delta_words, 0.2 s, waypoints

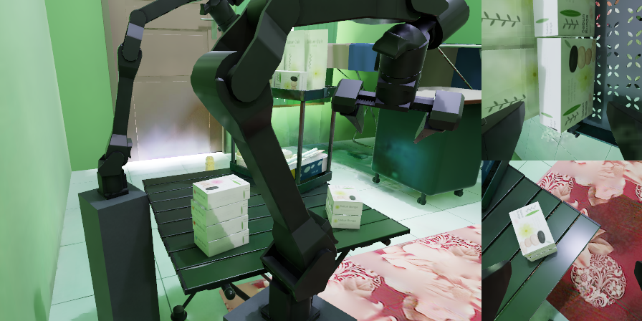R 260 136 578, 22 80 55, 88 8 -47, 86. L 40 23 1031, 56 74 36, -58 67 -46, 59. Camera 373, 0 31 95, 100 0 0

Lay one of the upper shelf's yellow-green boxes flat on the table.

R right 0 tipaway 0 close 1 L right 12 down 13 away 7 tipaway 0 close 1
